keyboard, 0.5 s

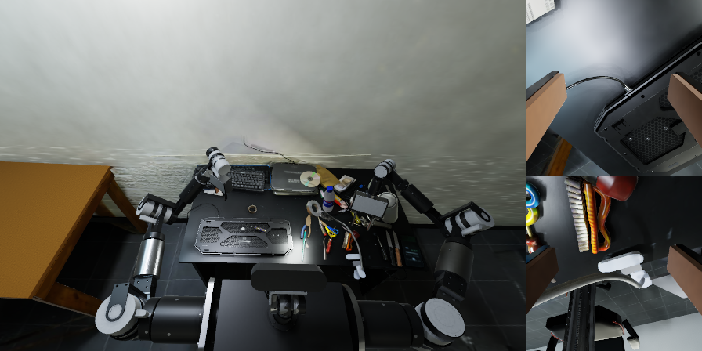R 486 1002 535, -9 92 -38, 93 -6 -37, 65. L -194 975 687, 0 100 0, 75 0 -66, 58. Camera 1129, 1 77 64, 100 -2 0

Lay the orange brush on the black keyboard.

R> a11 f34 k4 e2 j1 x1 L> a6 r5 s1 z3
